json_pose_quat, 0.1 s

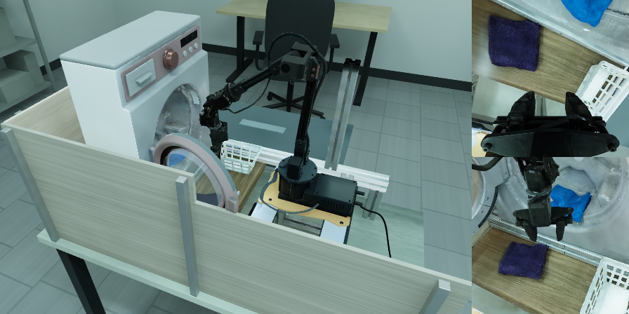R 235 -15 160, -1 -11 -99, 41 -91 9, 41. Camera -129 718 752, 31 -74 -60, -92 -39 0
{"arm": {"position": [0.235, -0.015, 0.160], "rotation": [0.052, 0.976, 0.210, -0.016], "gripper": 0.041}}

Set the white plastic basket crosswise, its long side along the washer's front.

{"arm": {"position": [0.237, -0.040, 0.150], "rotation": [0.058, 0.985, 0.162, -0.009], "gripper": 0.040}}
